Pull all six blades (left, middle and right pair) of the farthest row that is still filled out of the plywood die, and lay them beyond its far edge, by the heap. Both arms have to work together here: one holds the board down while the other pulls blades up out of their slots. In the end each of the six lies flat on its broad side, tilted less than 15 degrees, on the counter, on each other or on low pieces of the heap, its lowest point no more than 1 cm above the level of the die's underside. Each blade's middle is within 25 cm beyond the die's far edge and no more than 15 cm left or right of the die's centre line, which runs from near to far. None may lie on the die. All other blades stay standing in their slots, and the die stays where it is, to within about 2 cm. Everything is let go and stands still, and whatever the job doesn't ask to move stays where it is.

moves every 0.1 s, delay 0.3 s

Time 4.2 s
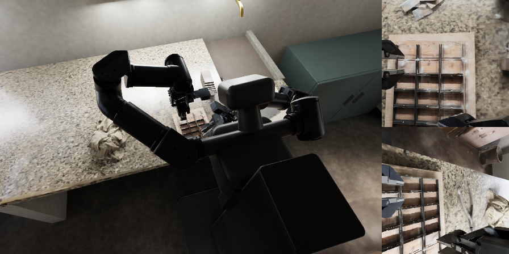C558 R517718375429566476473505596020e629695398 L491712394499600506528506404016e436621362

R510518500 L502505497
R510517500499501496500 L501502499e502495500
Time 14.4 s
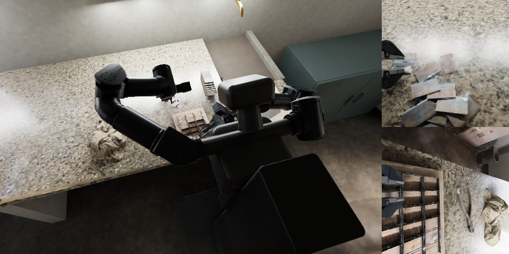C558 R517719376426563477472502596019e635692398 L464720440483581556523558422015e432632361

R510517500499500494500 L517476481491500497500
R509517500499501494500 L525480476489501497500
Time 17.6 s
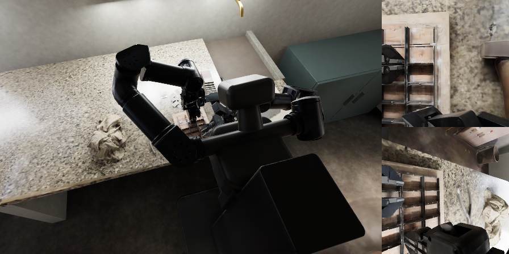C558 R517719376426563477472502596019e634692398 L503721394500600501528501404004e447622374

R510517500498500494500 L499499500
R510517500499500494500 L499498500
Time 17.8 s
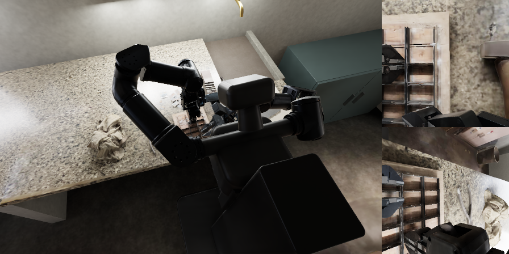C558 R517719376426563477472502596019e634692398 L503721394500600501528501404004e447622374

R510517500499501494500 L499497500
R509517500499501494500 L499496500
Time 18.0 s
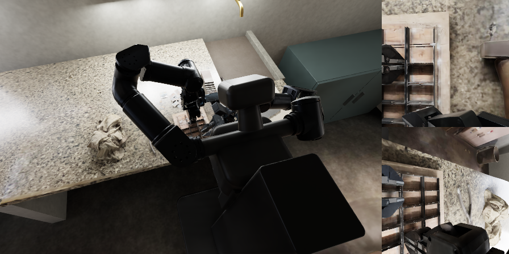C558 R517719376426563477472502596019e634692398 L503721394500600501528501404004e447622374

R510517500499501494500 L499495500
R510517500499501494500 L499494500
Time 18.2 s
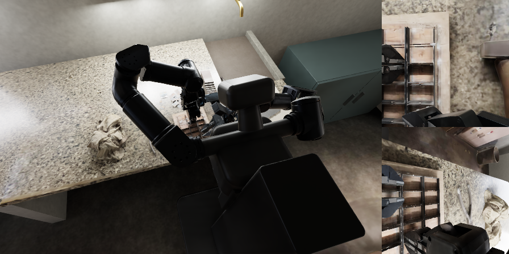C558 R517719376426563477472502596019e634692398 L503721394500600501528501404004e447622374

R510517500498501495500 L499494500
R510517500498500494500 L499494500
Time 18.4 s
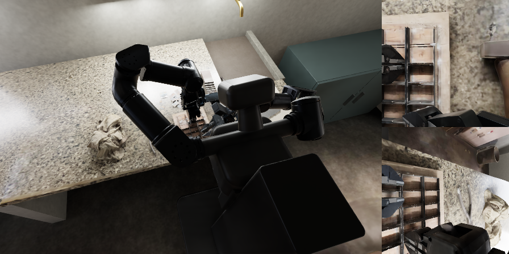C558 R517719376426563477472502596019e634692398 L503721394500600501528501404005e447622374

R510517501499500494500 L499494500e502491497
R510517501499501494500 L499491500e502489496
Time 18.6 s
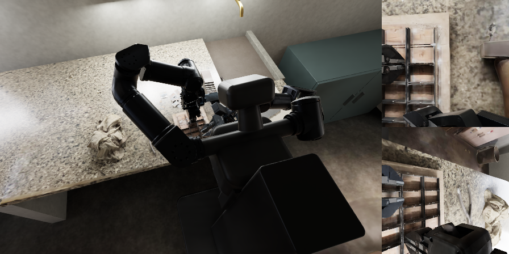C558 R517719376426563477472502596019e634692398 L503720394500600501528501404004e447621374

R510517501499501494500 L499489501
R510517501499501494500 L500488501
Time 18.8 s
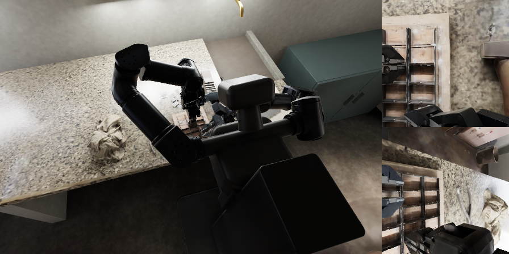C558 R517719376426563477472502596019e635692398 L503720394500600500528500404004e447621373

R510517501499501494500 L500487501
R510517501499501494500 L499489501
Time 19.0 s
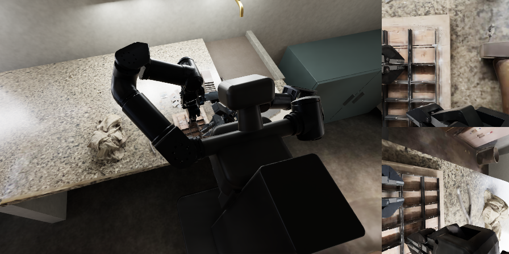C558 R517719376426563476472502596019e635692398 L503718394500600500528500404004e448619372

R510517501499501494500 L499491502
R510517501499501494500 L500495501
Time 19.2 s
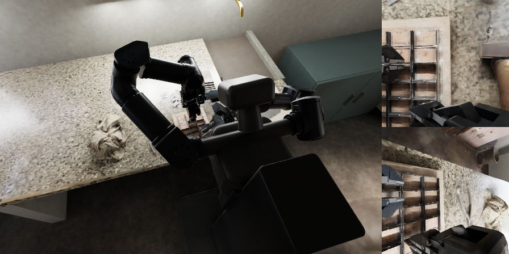C558 R517719376426563476472502596019e635692398 L503716394500600500528500404004e448617372

R510517501499501494500 L500497501
R510517501499501494500 L499498501
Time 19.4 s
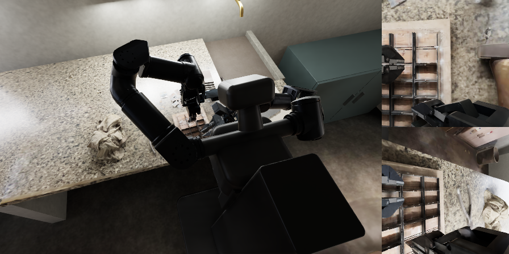C558 R517719376426563476472502596019e635692398 L503714394500600500528500404004e448616371

R510517501499501494500 L499499501
R510517501499501494500
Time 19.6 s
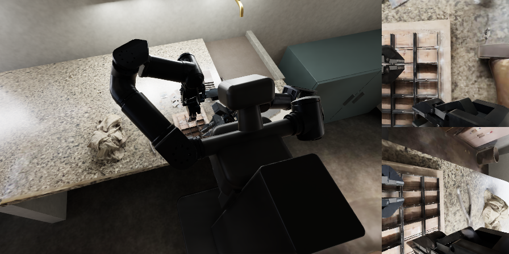C558 R517719376426563476472502596019e635692398 L503713394500600500528500404004e448616371

R510517501499501494500
R510517501499501494500
R510517501499501494500
R510517501499501494500
R510517501499501494500
R510517501499501494500
R510517501499501494500
R510517501499501494500 L500498508
R510517501499501494500 L500497515
R510517501499501494500 L501497529507500502500
R510517501499501494500 L501498539513500504500
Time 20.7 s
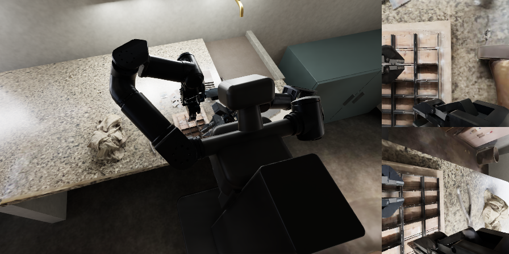C558 R517719376426563477472503596019e635692398 L502713395500600500528501404004e448616371

R510517501499501494500 L502499545516500505500
R510517501499501494500 L500500548518500506500
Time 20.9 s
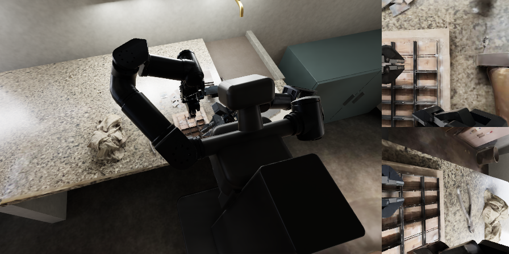C558 R517719376426563477472503596019e635692398 L502712399499600503528503404004e448616371

R510517501499501494500 L500502549518500506500
R510517501499501494500 L500504547517500506500
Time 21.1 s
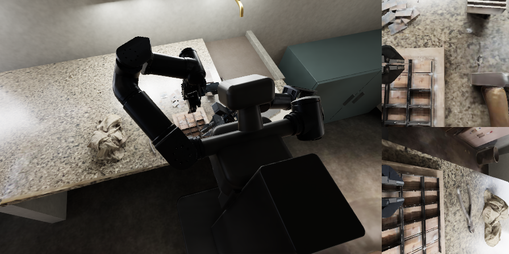C558 R517719376426563477472503596019e635692398 L503711408496599514528514405004e451615373

R510517501499501494500 L500511543516500505500
R510517501499501494500 L500516541516500505500e509526517
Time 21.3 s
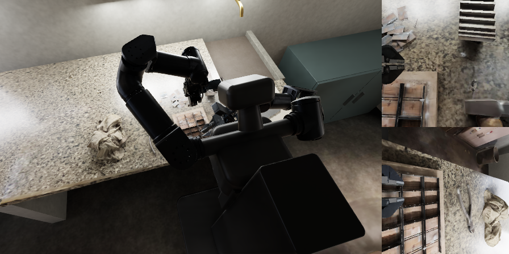C558 R517719376426563477472503596019e635692398 L503711419492596528527529408004e454615375

R510517501499501494500 L499522529512499504500e506531516
R510517501499501494500 L503525517507499502500
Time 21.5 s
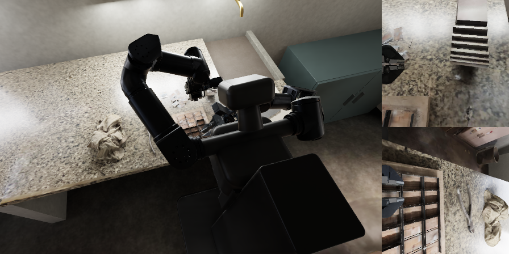C558 R517719376426563477472503596019e635692398 L503711429488591541525542413004e457617378

R510517501499501494500 L502519508503500501514
R510517501499501494500 L500513502500500501512
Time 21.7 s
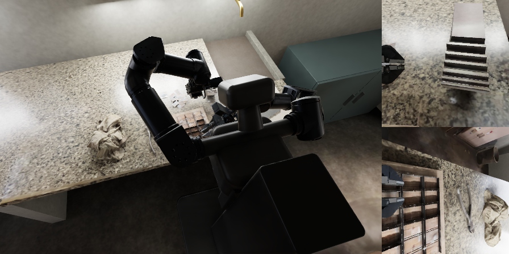C558 R517719376426563477472503596019e635692398 L502714438485584552523554419004e459621381

R510517501499501494500 L500506501500500500509
R510517501499501494500 L501503500e498507501
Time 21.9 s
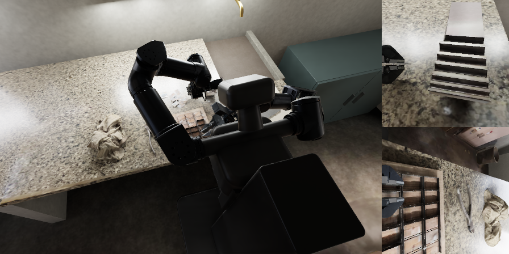C558 R517719376426563477472503596019e635692398 L503718441484582555523558422005e460625383

R510517501499501494500 L500502499e498506501
R510517501499501494500 L501502499
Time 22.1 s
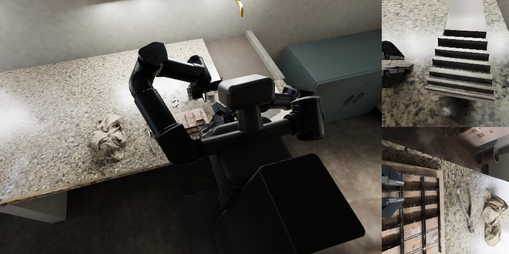C558 R517719376426563477472503596019e635692398 L503720441483581556523558422014e460627384

R510517501499501494500
R510517501499501494500
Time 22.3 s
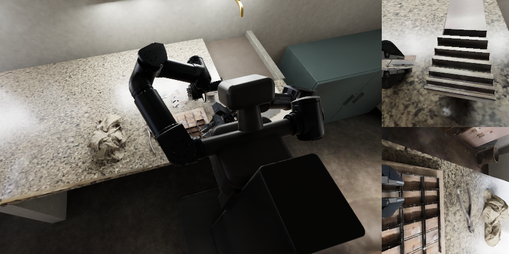C558 R517719376426563477472503596019e635692398 L503720442483581556523558422015e460628384

R510517501499501494500
R510517501499501494500
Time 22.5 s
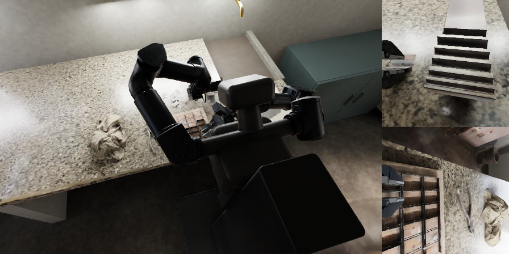C558 R517719376426563477472503596019e635692398 L503720441484582556523558422015e460628384

R510517501499501494500
R510517501499501494500
R510517501499501494500
R510517501499500494500 L501494496499500500500
R510517501499500494500 L502487492498500500500
R510517501499501494500 L506480480492500497500
R510517501499501494500 L509478468485500495500
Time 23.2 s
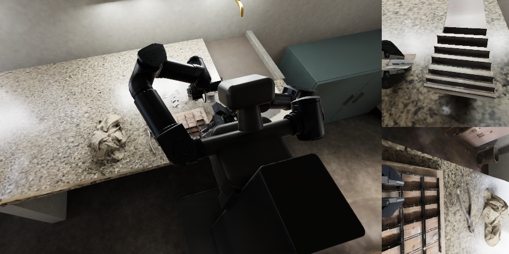C558 R517719376426563477472503596019e635692398 L503720441484582555523557421015e460628384

R510517501499501494500 L511484460483500495500
R510517501499501494500 L512492455483500494500
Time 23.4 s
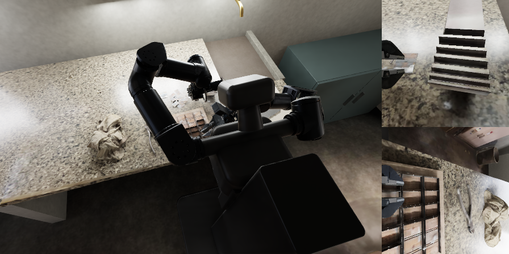C558 R517719376426563476471502596019e634692398 L504718438484584552524554419015e459626383

R510517501499501494500 L511498452481501494500e493498495
R510517501499501494500 L511498452481501494500
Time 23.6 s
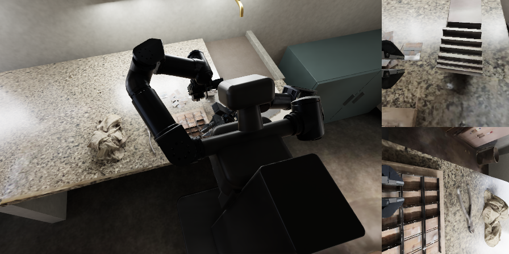C558 R517719376426563476472502596019e634692398 L506714430487590541526543413015e458622381

R510517501499501494500 L513500453482500494500
R510517501499501494500 L512502454482500495500
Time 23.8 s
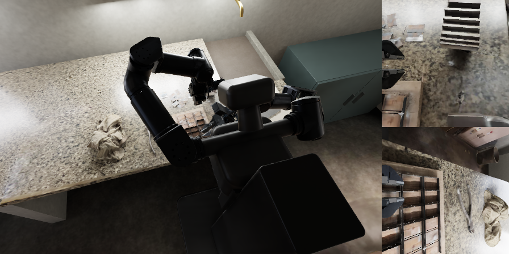C558 R517719376426563476472502596019e634692398 L508714420491596528527529408015e457621380

R510517501499501494500 L507510467489500497500
R510517501499501494500 L504519481496500499500
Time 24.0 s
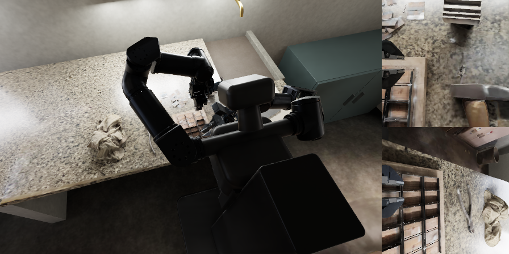C558 R517719376426563476472502596019e634692398 L510713410496599514528515405015e456621379

R510517501499501494500 L501519489e502504503
R510517501499501494500 L499514494e503501502
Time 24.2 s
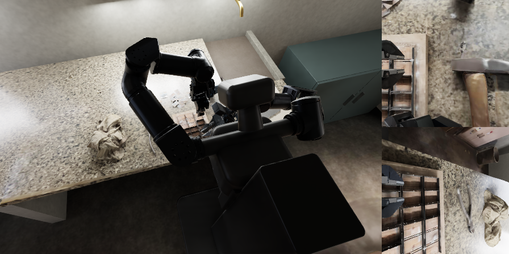C558 R517719376426563476472502596019e634692398 L513714401499600503528504404015e455622379

R510517501499501494500 L498508498499500500494
R510517501499501494500 L499505498499500500494
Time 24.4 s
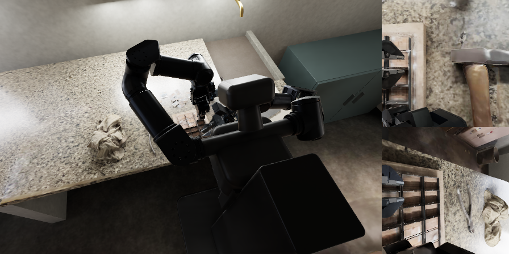C558 R517719376426563476472502596019e634692398 L514718399500600502528502404015e455623380

R510517501499501494500 L499503498499500500495
R510517501499501494500 L499502499
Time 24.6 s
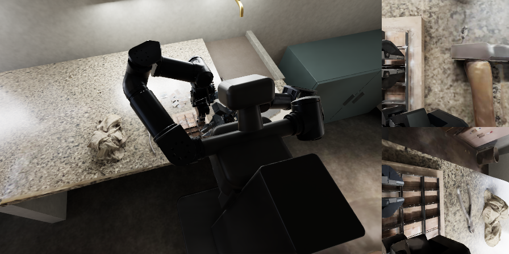C558 R517719376426563477472502596019e634692398 L514720398500600501528501404014e456624380

R510517501499501494500
R510517501499501494500
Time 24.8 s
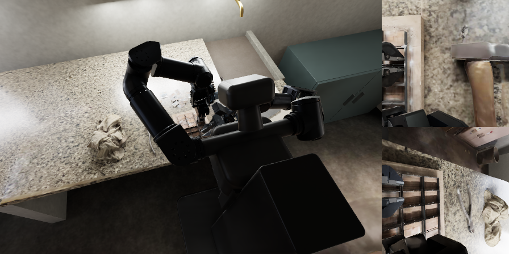C558 R517719376426563477472502596019e634692398 L513721398500600501528501404010e456624380

R510517501499501494500
R510517501499501494500
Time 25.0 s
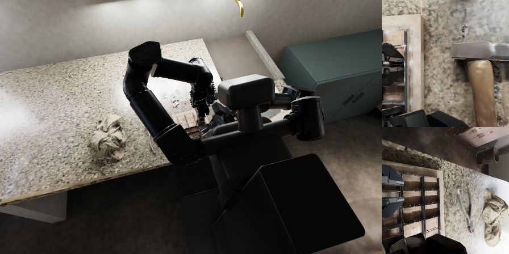C558 R517719376426563477472502596019e634692398 L514721398500600500528500404008e456624381

R510517501499501494500
R510517501499501494500
R510517501499501494500 L499501499500500501495
R510517501499501494500 L499501499500500501495
R510517501499501494500 L499500500500500500495
